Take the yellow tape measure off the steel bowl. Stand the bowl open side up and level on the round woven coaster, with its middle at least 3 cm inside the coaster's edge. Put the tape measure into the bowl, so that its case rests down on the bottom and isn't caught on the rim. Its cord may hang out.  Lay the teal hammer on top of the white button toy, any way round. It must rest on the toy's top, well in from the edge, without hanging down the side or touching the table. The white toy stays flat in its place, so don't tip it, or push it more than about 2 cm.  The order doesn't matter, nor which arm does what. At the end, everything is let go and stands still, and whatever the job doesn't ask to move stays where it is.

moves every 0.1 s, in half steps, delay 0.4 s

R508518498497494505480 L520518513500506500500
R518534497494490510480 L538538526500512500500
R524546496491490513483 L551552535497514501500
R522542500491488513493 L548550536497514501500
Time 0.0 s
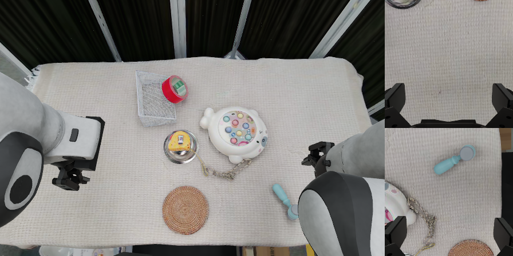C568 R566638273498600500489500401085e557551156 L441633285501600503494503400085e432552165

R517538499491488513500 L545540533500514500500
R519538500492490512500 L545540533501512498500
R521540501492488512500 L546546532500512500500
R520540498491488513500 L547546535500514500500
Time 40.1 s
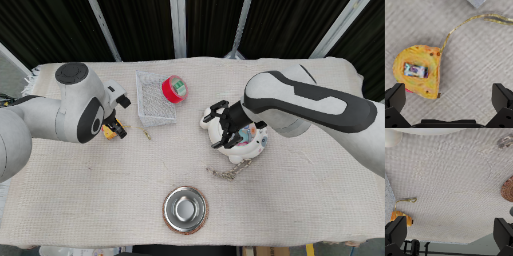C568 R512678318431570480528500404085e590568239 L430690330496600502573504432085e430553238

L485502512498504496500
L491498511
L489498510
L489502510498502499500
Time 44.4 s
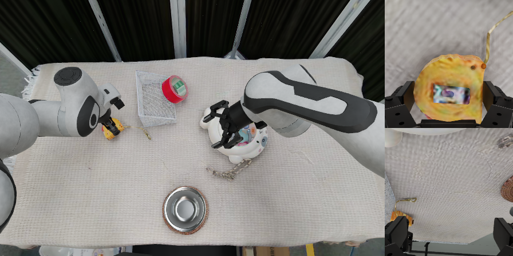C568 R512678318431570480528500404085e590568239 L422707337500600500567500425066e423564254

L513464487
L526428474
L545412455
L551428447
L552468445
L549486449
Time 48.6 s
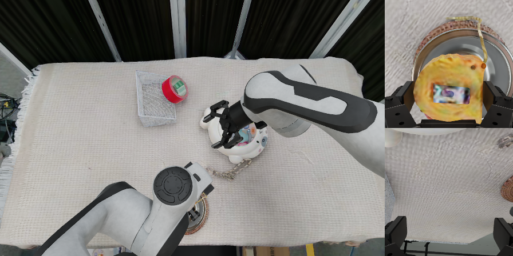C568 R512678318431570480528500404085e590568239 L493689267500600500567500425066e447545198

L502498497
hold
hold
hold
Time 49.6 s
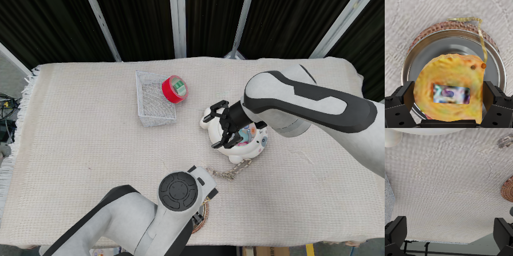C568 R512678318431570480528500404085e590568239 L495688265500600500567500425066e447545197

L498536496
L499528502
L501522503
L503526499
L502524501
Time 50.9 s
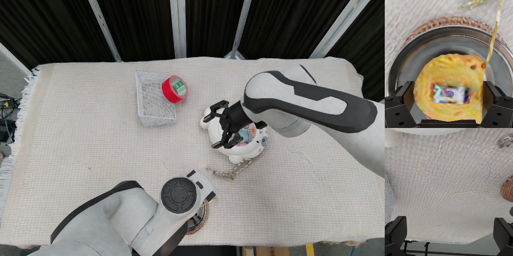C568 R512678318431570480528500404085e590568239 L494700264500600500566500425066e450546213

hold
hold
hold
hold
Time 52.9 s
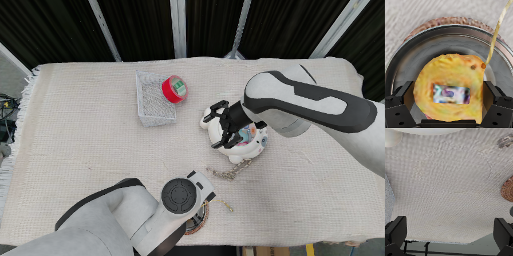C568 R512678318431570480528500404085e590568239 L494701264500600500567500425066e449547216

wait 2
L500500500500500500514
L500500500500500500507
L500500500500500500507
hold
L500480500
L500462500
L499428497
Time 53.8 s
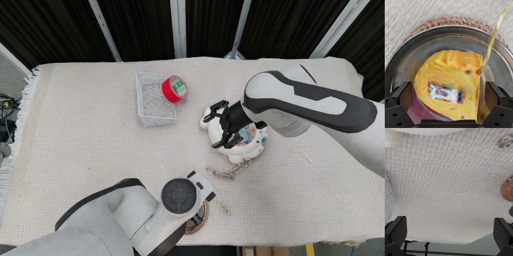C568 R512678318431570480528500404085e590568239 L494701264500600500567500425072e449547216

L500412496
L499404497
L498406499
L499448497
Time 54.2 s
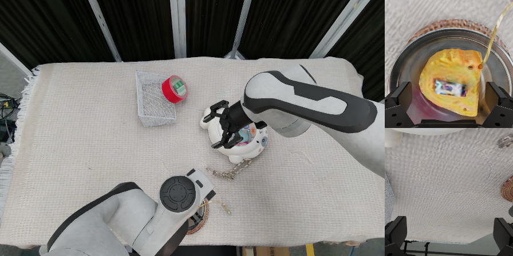C568 R512678318431570480528500404085e590568239 L494696264500600500567500426073e449546208

L500484496
L500510496
L500504500
hold
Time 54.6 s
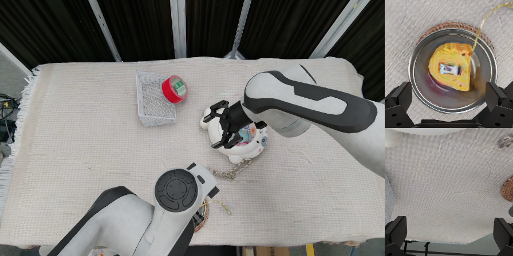C568 R512678318431570480528500404085e590568239 L494678265500600501567501426073e444546185

hold
hold
hold
hold
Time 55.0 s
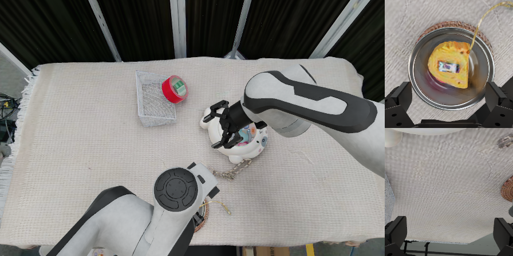C568 R512678318431570480528500404085e590568239 L494678264500600500567500425073e444546183

hold
hold
hold
hold
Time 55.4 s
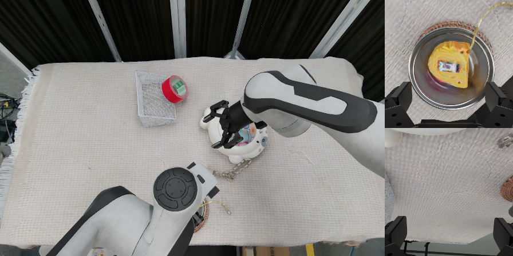C568 R512678318431570480528500404085e590568239 L494678264500600500567500425073e443546183

hold
hold
hold
hold
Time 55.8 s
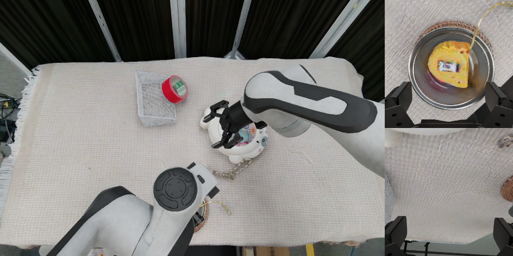C568 R512678318431570480528500404085e590568239 L494678264500600500567500425073e444546183

hold
hold
hold
hold
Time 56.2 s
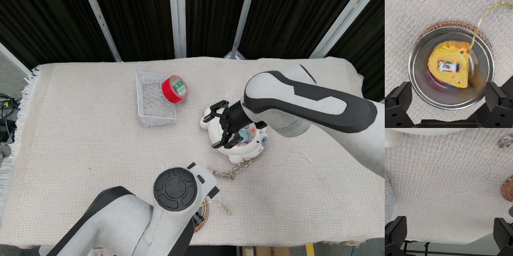C568 R512678318431570480528500404085e590568239 L494678264500600500567500425073e444546182

done
